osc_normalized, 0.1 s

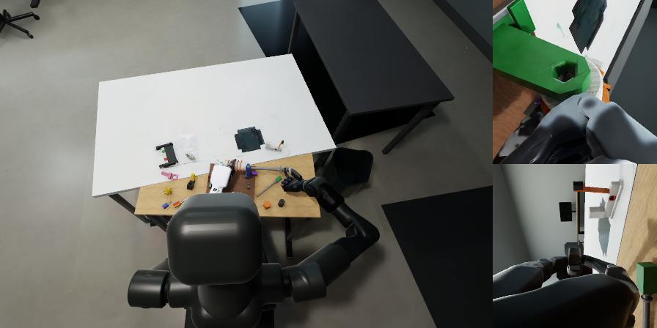R 494 -254 90, 92 40 -2, -3 2 -100, 11, tips -22 110 162, -23 143 179, -27 98 112, -46 102 113, -63 103 107. L 513 -14 95, 55 -71 -45, 49 -16 86, 53, tips 47 101 159, 49 175 163, 42 111 102, 62 113 95, 77 117 89. Camera -27 -37 1125, 47 -3 -88, -4 -100 2

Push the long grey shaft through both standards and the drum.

[0.004, 0.009, -0.001, 0.000, 0.000, 0.000, 1.00, 0.000, 0.000, 0.000, 0.000, 0.000, 0.000, 0.000, 0.000, 0.000, 0.000, 0.000, 0.000, 0.000, 0.000, 0.000, 0.000, 0.000, 0.000, 0.000, 0.000, 0.000, 0.90, 0.000, 0.000, 0.000, 0.000, 0.000, 0.000, 0.000, 0.000, 0.000, 0.000, 0.000, 0.000, 0.000, 0.000, 0.000]
